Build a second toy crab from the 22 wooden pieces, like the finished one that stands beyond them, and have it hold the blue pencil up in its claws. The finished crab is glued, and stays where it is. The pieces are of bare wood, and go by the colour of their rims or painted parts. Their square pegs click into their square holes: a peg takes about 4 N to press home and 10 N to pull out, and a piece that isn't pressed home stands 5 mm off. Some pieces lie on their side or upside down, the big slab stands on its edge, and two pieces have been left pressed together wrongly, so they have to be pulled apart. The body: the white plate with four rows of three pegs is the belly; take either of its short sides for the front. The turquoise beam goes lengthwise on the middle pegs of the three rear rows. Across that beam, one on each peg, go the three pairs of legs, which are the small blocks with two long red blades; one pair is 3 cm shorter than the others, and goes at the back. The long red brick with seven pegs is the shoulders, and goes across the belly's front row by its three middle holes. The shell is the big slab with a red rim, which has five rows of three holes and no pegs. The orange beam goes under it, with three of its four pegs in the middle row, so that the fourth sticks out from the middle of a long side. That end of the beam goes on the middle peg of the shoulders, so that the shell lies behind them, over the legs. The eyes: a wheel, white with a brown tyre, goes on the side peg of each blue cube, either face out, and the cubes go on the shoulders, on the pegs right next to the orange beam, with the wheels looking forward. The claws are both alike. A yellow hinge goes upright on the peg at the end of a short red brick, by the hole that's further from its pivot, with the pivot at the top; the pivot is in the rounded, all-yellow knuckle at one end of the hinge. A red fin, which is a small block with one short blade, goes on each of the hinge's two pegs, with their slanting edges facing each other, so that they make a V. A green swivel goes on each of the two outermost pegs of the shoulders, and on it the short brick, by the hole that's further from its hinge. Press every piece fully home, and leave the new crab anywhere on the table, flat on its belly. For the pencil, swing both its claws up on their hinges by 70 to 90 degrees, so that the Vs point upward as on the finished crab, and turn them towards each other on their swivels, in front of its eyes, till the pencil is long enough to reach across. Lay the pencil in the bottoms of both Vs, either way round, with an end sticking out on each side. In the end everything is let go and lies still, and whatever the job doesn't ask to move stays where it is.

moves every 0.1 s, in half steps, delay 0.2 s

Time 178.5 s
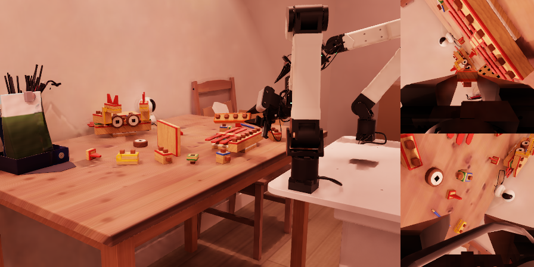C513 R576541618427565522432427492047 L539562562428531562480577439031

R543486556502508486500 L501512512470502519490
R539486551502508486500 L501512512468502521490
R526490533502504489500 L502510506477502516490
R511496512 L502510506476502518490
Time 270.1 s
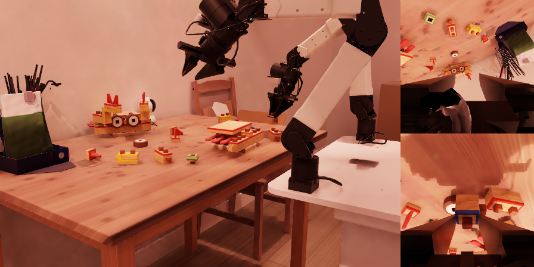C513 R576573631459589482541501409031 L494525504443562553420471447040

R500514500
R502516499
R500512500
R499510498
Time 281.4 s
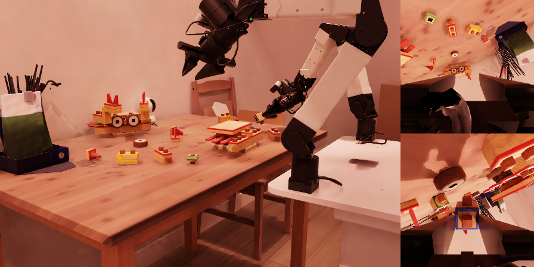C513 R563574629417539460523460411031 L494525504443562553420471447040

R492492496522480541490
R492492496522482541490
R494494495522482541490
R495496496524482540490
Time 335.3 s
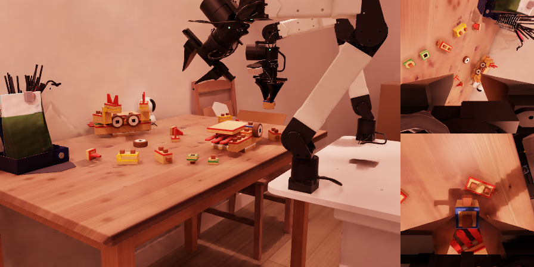C513 R568553614503600503547502412031 L493525503444563554432428513045

R476482456500530500490
R471482447500538500490
R477484455498528501490
R477488458498532501490
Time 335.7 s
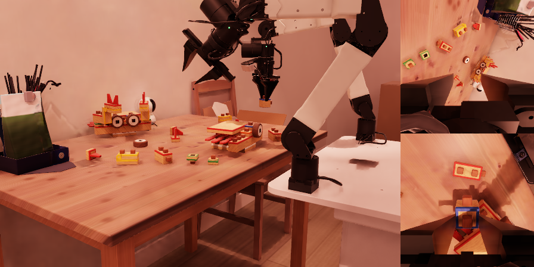C513 R562550602504600503527501404031 L493525503444563554432428513045

R469490451500538500490
R476492456501528502490
R478496456501530502490
R469496451501536502490
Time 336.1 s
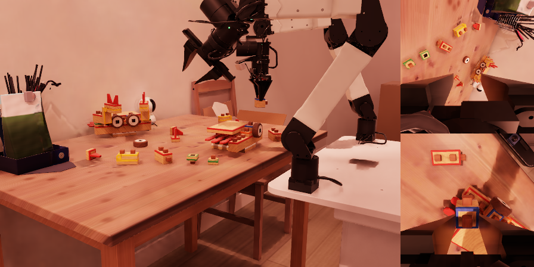C513 R557549593504600501512501401031 L493525503444563554432428513045

R475498459501528502490
R478502459500530500490
R470504452501536502490
R475504459501528502490
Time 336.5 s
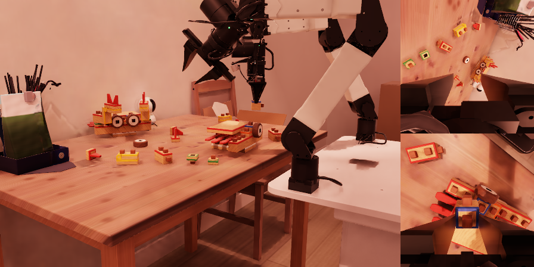C513 R552550584504600501495501400031 L493525503444563554432428513045

R475508459501530502490
R468514456501536502490
R473514460501528502490
R479518464501526502490
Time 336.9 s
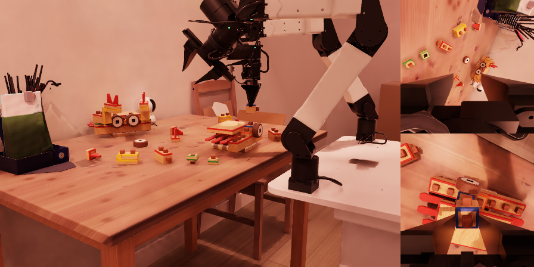C513 R547552574504600500476501403031 L493525503444563554432428513045

R477520468500528503490
R477524468501526502490
R478516474501520504490
R484514485501514504490
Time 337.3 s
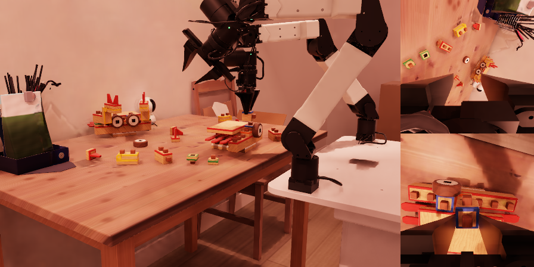C513 R543558566506600499461501408031 L493525503444563554432428513045

R487514492501508504490
R492518496501506502490
R492514496
R492512496
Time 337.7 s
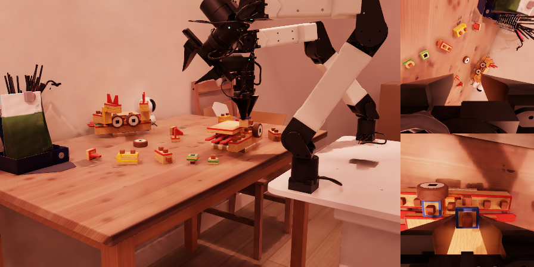C513 R541562563505600499455501411031 L493525503444563554432428513045

R493510497502504503490
R492510496
R492510496502504503490
R494504499
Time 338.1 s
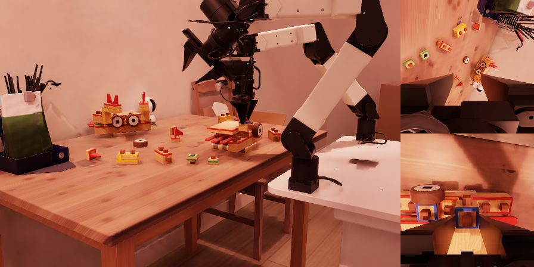C513 R540565562505600499454501411031 L493525503444563554432428513045

R497500502
R495498504
R495496504
R495494504
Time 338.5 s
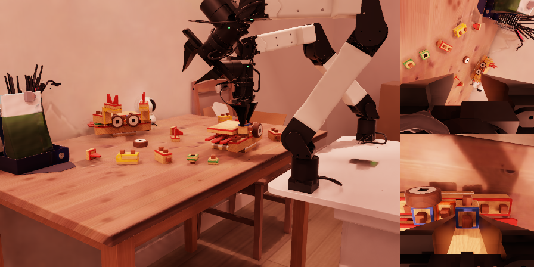C513 R540566561505600499453501412031 L493525503444563554432428513045

R495494504
R497496502
R497496502
hold
hold
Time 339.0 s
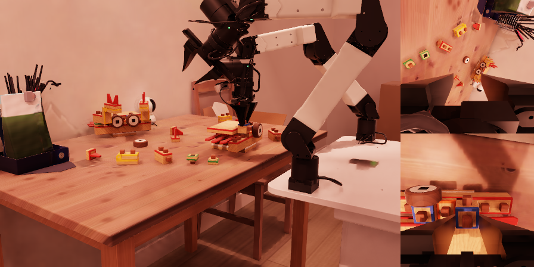C513 R539566562504600499452502412031 L493525503444563554432428513045

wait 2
R501502502
R500504503
R500504503
R500504503
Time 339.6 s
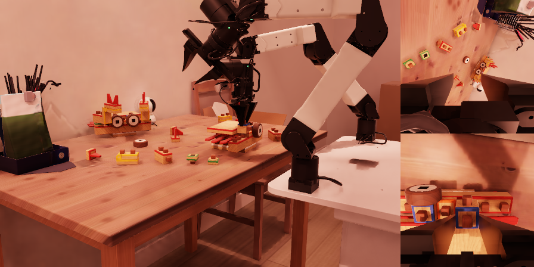C513 R539566562504600500452502412031 L493525503444563554432428513045

R499506506
R499504506
R499504506
R498504504
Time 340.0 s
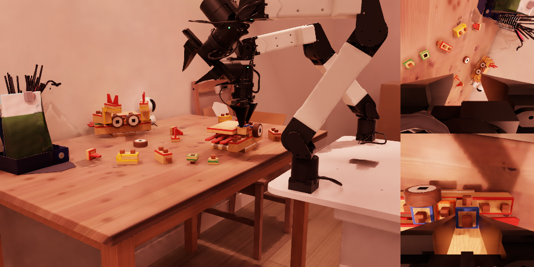C513 R539567562504600500452502412031 L493525503444563554432428513045

R500504503
R500506503
R500506503
R501508502
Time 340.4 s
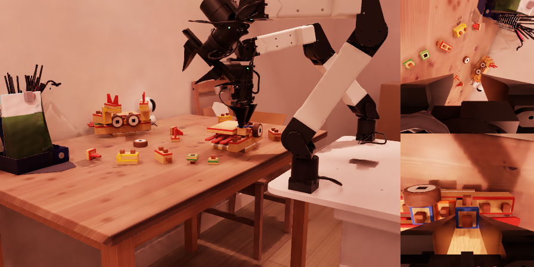C513 R539568562504600500452502412031 L493525503444563554432428513045

R501510502
R500510500
R502512499498500497490
R503516500
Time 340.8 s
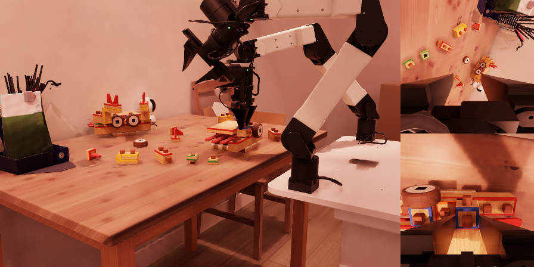C513 R539569562504600500452502412031 L493525503444563554432428513045

R503516500
R503516500
R503512500
R503510500
R503510500
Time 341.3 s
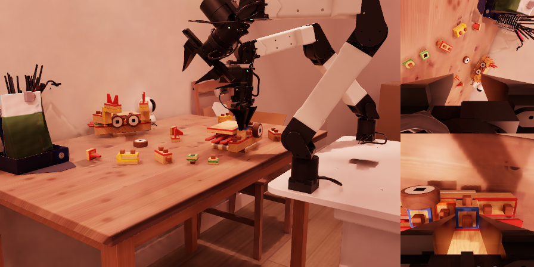C513 R539570562504600500452502412031 L493525503444563554432428513045

R503510500
R503510500
R503508500
R503504500
R503504500
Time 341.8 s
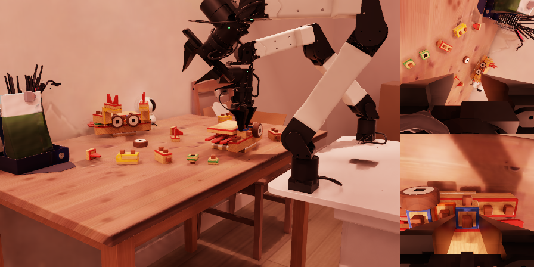C513 R539570562504600499452501413031 L493525503444563554432428513045

R503504500
R503504500
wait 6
R503506500
R503508500
R503508500
R501508502
R500502500
R500498500500500500490
